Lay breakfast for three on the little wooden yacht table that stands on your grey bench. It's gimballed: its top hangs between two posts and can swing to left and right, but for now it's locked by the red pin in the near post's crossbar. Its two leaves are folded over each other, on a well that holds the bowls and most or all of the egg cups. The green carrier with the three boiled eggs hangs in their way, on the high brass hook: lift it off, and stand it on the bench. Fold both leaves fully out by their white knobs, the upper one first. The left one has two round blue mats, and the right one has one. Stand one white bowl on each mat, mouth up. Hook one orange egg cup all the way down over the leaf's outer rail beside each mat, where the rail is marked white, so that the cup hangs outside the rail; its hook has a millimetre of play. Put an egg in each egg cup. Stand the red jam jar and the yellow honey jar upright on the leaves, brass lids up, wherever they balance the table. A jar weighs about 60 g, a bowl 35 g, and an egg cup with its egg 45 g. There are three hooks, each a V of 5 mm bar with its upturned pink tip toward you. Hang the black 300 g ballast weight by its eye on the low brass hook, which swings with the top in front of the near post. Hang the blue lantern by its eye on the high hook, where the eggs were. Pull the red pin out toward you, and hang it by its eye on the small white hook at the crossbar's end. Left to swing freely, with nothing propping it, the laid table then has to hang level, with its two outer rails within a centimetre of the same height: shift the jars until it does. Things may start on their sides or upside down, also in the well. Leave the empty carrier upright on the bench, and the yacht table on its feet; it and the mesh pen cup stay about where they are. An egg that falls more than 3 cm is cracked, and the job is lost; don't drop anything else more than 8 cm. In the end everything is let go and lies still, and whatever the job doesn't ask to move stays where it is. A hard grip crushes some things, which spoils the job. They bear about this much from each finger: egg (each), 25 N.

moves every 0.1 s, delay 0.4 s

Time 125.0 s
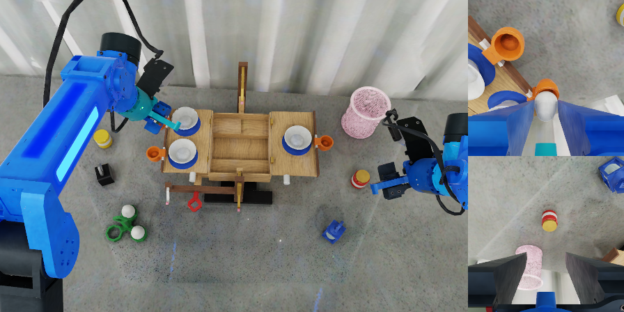C565 R578665318489590541403499475049 L461672352517594529414500551027

L500500500500500500516
L501500500500500500516
L501499500500500500511
L500499501
hold
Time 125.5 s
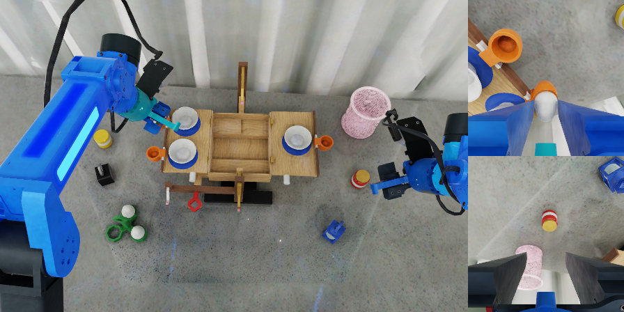C565 R578665318489590541403499475049 L461673352517594529414500551029

hold
hold
hold
hold
L496490492499499500500
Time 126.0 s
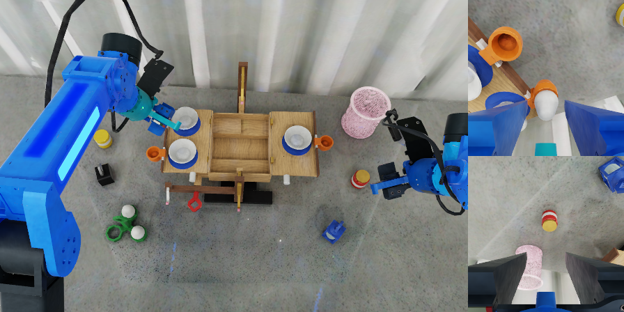C565 R578665318489590541403499475049 L461673352517594530414500551042

L493480484498498500500
L487484466495492501500
L483495451492486502500
L481512445489482504500
L480519448489481504500
L482529453489481504500
L482534457489481504500
L484539461490482504500
